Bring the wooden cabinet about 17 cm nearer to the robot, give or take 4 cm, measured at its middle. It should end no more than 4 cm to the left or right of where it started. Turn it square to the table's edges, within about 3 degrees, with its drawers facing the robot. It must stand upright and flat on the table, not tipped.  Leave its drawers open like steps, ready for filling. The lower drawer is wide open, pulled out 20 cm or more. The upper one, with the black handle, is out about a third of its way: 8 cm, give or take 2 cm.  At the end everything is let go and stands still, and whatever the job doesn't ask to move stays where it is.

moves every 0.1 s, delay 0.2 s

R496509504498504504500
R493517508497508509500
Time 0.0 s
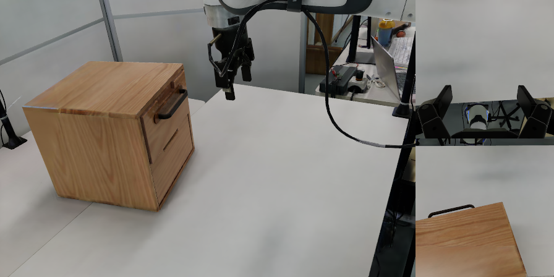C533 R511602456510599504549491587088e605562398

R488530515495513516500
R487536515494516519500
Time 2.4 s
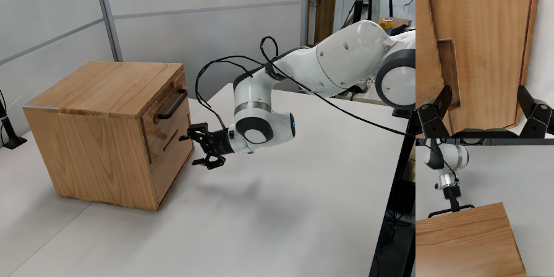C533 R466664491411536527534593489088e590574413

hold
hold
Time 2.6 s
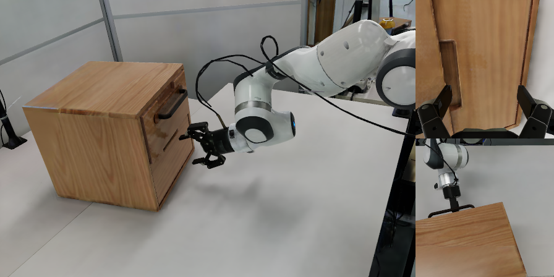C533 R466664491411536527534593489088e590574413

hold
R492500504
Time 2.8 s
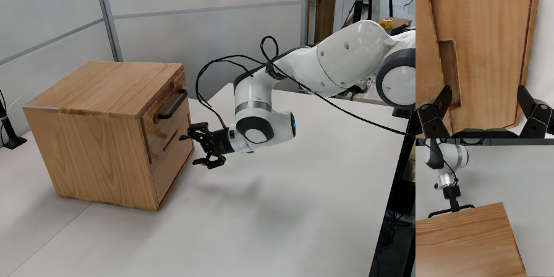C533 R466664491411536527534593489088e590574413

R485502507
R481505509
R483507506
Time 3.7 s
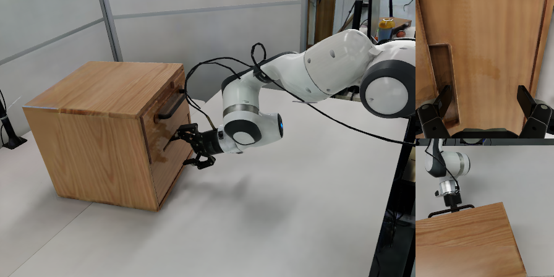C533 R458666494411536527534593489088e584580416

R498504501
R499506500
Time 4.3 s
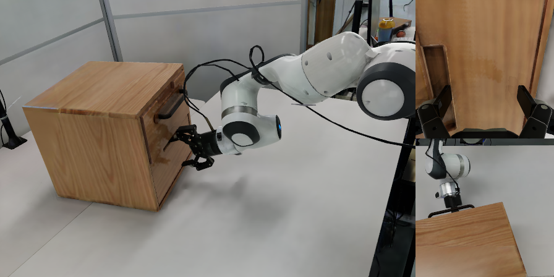C533 R457667494410535527533594489088e583581417

R507515497
R511516496
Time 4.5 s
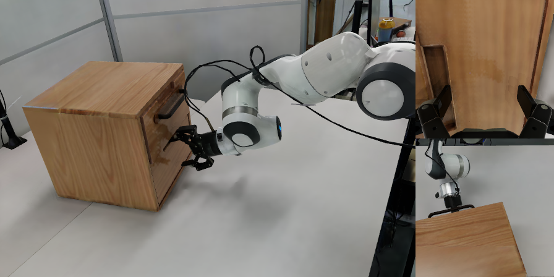C533 R457667494410534527533594489088e583581417

R522516493500501496500
R531516490499501495500
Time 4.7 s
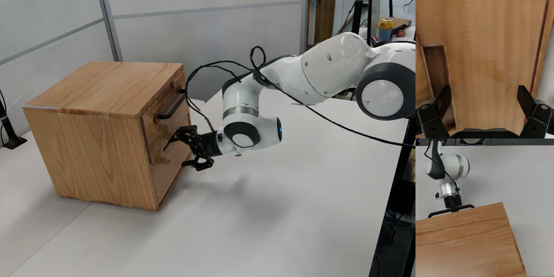C533 R457667494410533527532594490088e584580417

R539516487498501493500
R541516486497500492500
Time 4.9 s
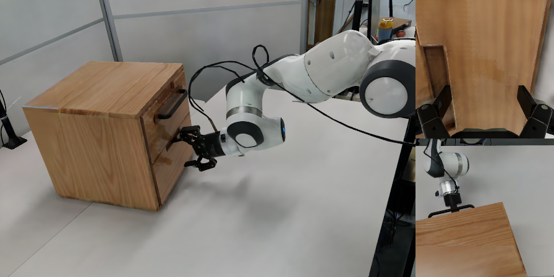C533 R462667493410535528533594490088e586577415

R530516490498500493500
R530516490498500493500
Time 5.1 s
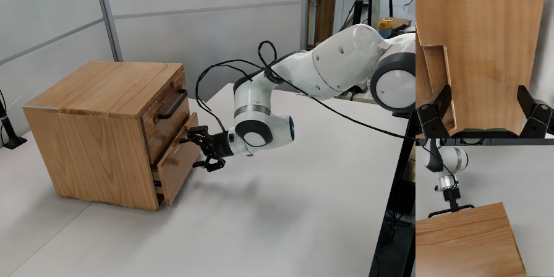C533 R468667491411537528535593489088e589575414

R533516488497500492500
R532516489497500492500
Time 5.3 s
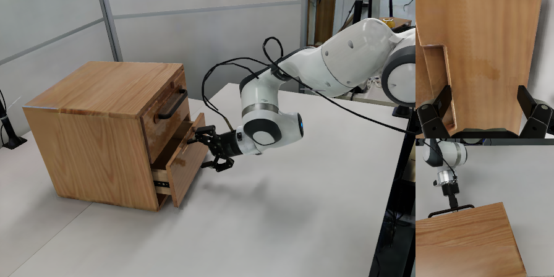C533 R473667490412539527538592489088e593572412

R531516489497500491500
R525516491497500491500
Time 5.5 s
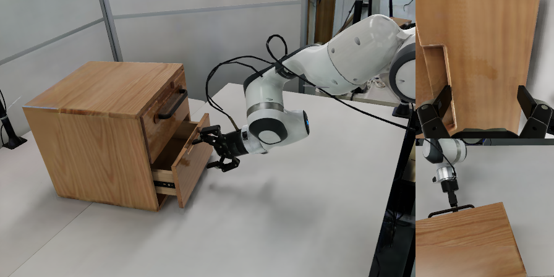C533 R478667488414543527541590487088e595570410

R524516491497501491500
R522516492497501491500
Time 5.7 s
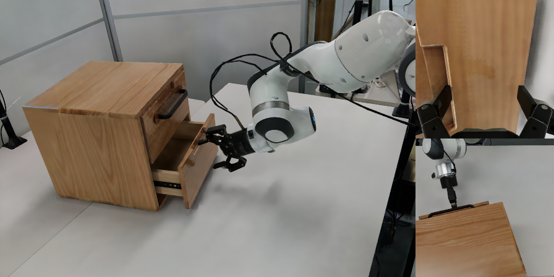C533 R482667487415546526544589487088e598567408

R519516493497500492500
R516516494498500492500
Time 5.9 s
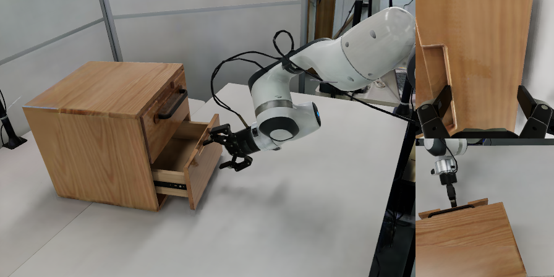C533 R486667485417550526547587485088e600566407

R513506494498500493500
R510496495497500493500
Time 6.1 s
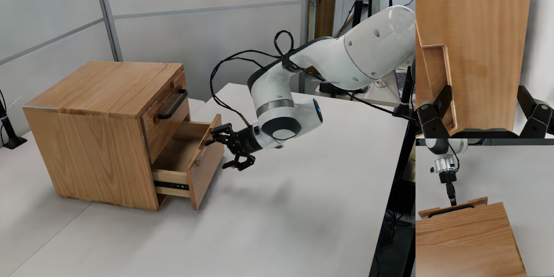C533 R489667485419553525551585484088e601565405

R508496496498500494500
R503497498
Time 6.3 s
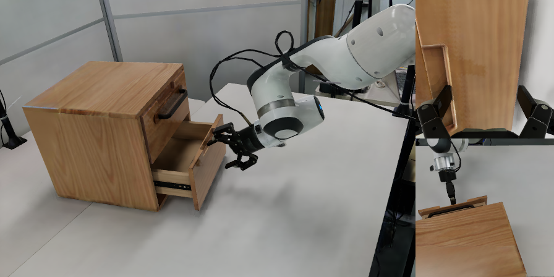C533 R491666484422558524555582483088e602564404

hold
R500502501
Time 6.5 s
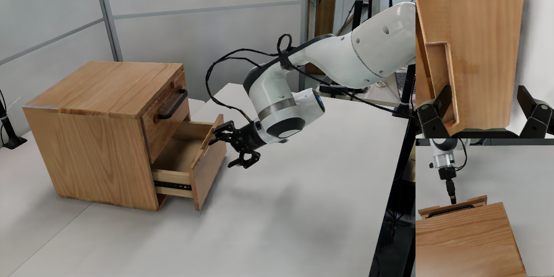C533 R492665483423559524556581483088e603564403

hold
hold
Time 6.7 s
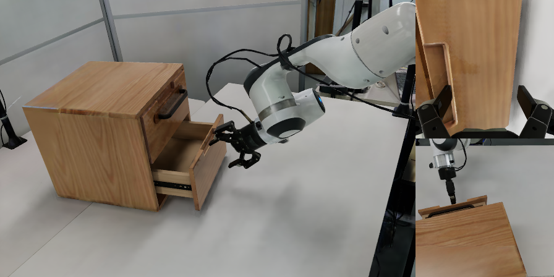C533 R492666483423559524557581482088e603564404

hold
R501495500498500495500
R501493500498500494500
R502489498497500491500
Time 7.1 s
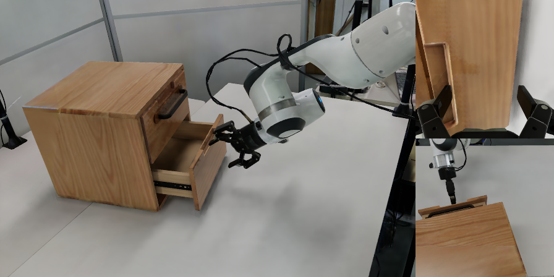C533 R492665483423560524557580482088e603564403

R504493497498500492500
R502490497497500490500
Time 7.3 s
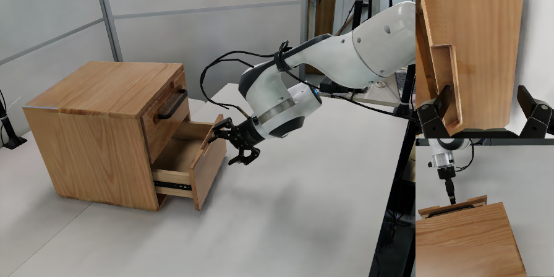C533 R492663484426564523561577481088e604563403

R499488494497501491500
R498485492496500490500
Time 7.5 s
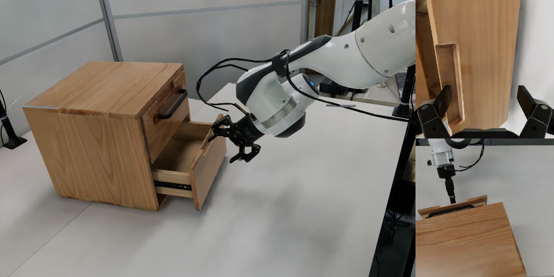C533 R492662483430568521565573480088e605563401

R501487491497500490500
R492487490496500488490
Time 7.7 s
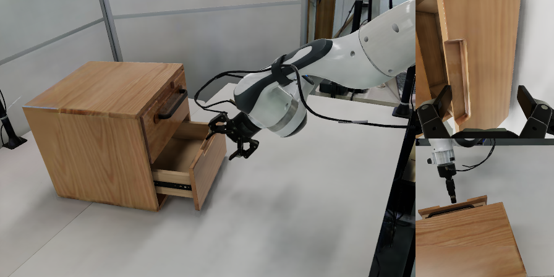C533 R492659482435573520570568479088e606562400

R490492491497501491490
R480489487497501488492
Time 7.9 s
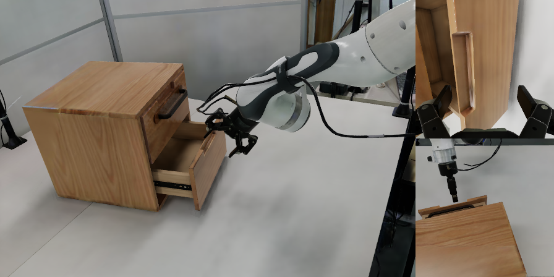C533 R491656480440578518575563477087e608561399

R475499485496500486490
R466505479495501482490
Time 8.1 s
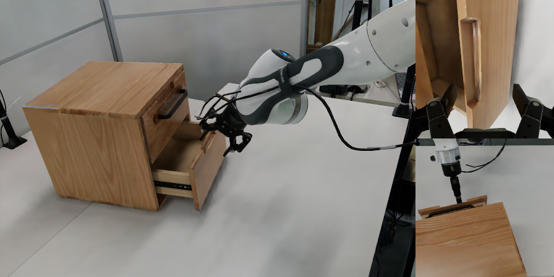C533 R488654477446582516579557476078e607561399

R472520480495501485488
R484529480497501486500
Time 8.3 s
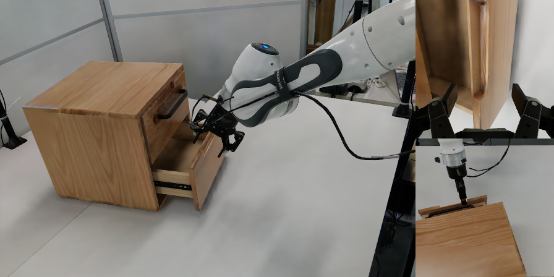C533 R481654471458590512586544474067e602563400

R496523482497500488488
R500514485497501488491
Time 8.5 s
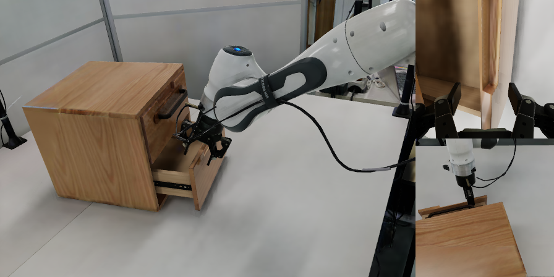C533 R478659468465593510589536473065e597566402

R507507490497501491493
R511507492499500494500
